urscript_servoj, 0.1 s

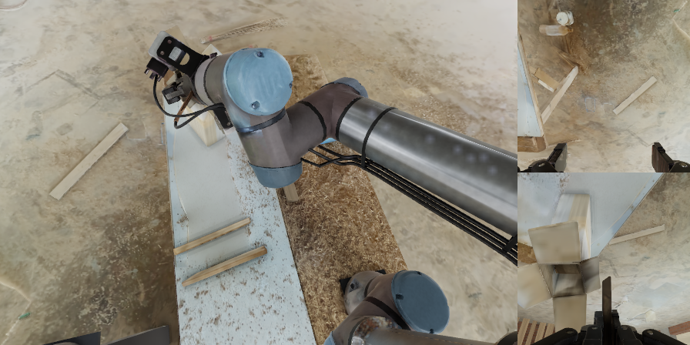R joints 116 -90 113 -163 -89 0, 506 17 342, 69 35 -64, -45 89 0, 11. L joints 72 -126 113 -104 -82 -16, 378 432 433, 47 -1 -88, 0 100 -1, 87. Camera 73 -13 773, 41 -17 -89, -21 -97 9
servoj([2.0172, -1.5672, 1.9770, -2.8446, -1.5551, -0.0013]) # right
rq_move(224) # right
servoj([1.2485, -2.1974, 1.9635, -1.8071, -1.4305, -0.2830]) # left
rq_move(0) # left

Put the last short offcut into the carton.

servoj([1.8857, -1.3952, 1.7766, -2.8083, -1.4564, -0.0887]) # right
rq_move(255) # right
